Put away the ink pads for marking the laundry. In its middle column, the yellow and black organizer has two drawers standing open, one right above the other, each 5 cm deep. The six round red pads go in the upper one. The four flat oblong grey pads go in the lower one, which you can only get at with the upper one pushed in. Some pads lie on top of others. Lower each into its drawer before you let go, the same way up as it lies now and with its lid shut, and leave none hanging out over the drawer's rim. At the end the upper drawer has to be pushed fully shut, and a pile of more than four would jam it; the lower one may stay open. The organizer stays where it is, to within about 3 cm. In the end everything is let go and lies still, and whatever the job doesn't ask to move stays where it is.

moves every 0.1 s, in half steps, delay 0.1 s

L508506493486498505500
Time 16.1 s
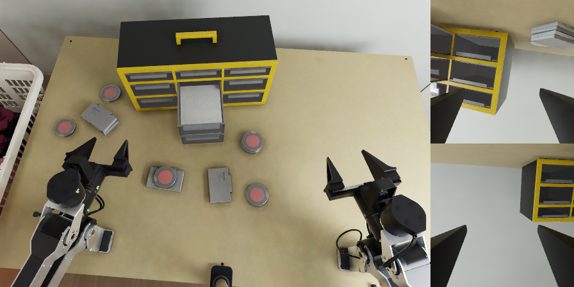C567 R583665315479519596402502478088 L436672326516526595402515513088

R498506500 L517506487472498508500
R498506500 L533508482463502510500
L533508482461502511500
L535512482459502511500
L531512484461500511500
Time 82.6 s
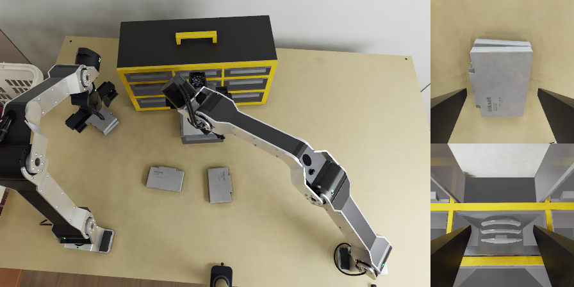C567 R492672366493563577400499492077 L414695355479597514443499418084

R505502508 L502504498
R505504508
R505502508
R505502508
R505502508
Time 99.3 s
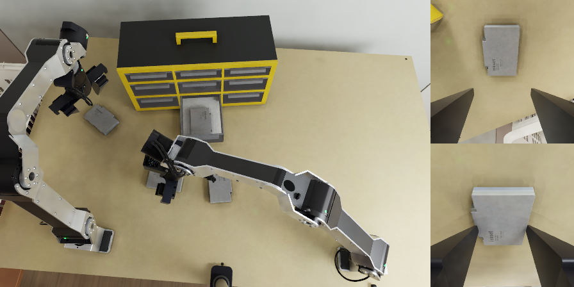C567 R467698308459591505487500401060 L415674355479597516438500421067

R502488500500500500494
R502474500500500498494
R505450508500500500504
R505432516
R508428528502514504500
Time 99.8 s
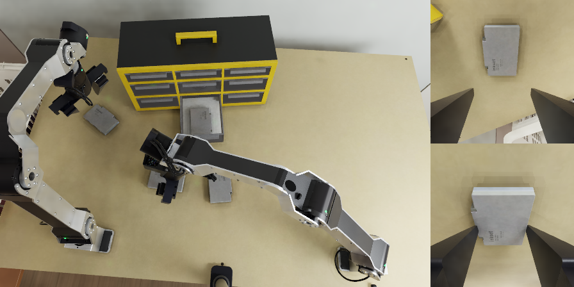C567 R468695308462592504487499401060 L415674355479597516438500421067

R510432537502530504500
R515444539502536504500
R516452537502536502500
R520454537502536502500
R519456539502536504500
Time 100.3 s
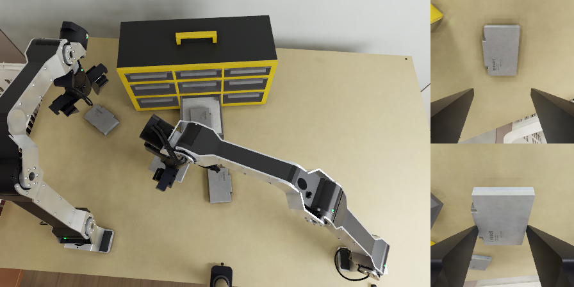C567 R471684315464592515462500408060 L415674355479597516438500421067

R521458541502536504500
R521462541502534502500
R514472527502522502500
R510478525502518502500
R514484525500520500500
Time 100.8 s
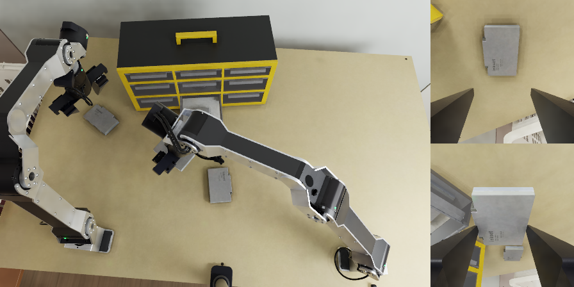C567 R476678322468592524439500421060 L415674355479597516438500421067

R514482527500520502500
R512486523500516502500
R511488519500512500500
R509488517500512500500
R509490519502514502500
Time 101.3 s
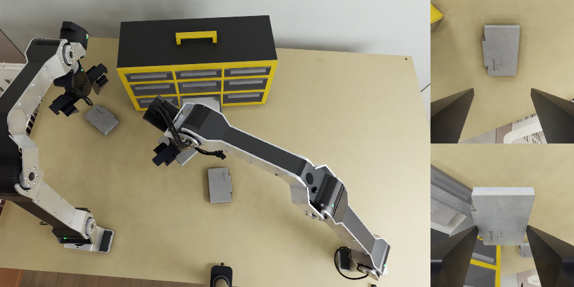C567 R478675326471592528429499430060 L415674355479597516438500421067

R509490519502514502500
R511490517500510500500
R507492514
R505494510
R502494506
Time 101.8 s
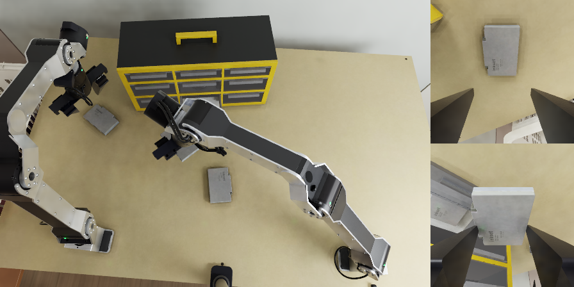C567 R479675328473591530424499435060 L415674355479597516438500421067

R504494504
R504494506
R502494506
R502496504
R502496502
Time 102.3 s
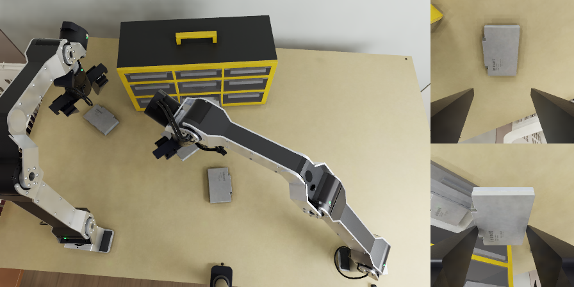C567 R480674329473592530424499435060 L415674355479597516438500421067

hold
hold
R507498514500512500500 L500508500500500500517
R516496525500524500500 L500516500500500500517
R520494537502530500500 L500526498498500500510
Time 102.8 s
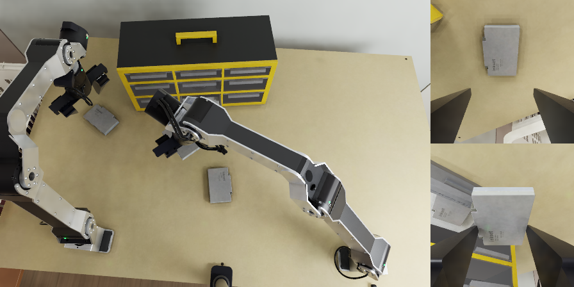C567 R481674330475591532420499440060 L415674355479597516438500421078

R523496539502534500500 L500534496
R521500539504534502500 L500540496
R519500539506532504500 L500544496
R521504539508532503500 L500548496
R521504539508534503500 L500550496
